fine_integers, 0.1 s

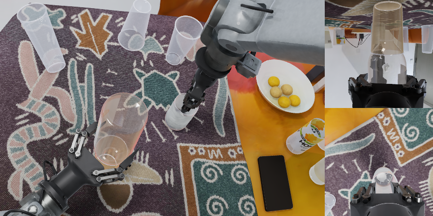R 569 -135 88, 1 0 -100, -86 51 0, 37. L 463 45 153, 63 -77 11, 78 63 0, 88. Camera 153 202 845, 45 -30 -84, -14 -95 27
56858,-13538,8801,-15500,27244,-21,3730,46252,4480,15251,6438,13608,-7228,8828

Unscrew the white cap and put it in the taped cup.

56760,-13510,9442,-15491,27275,31,3656,45756,5205,15119,6441,13621,-7208,8937
